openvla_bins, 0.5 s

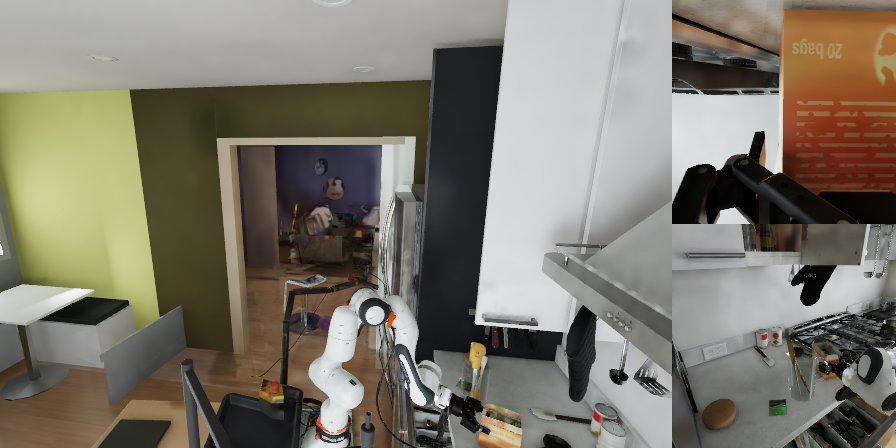R 599 773 1263, 85 32 -41, 48 -19 86, 90. Camera 1117, 0 -97 -22

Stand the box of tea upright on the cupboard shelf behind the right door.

128 129 130 131 128 128 255
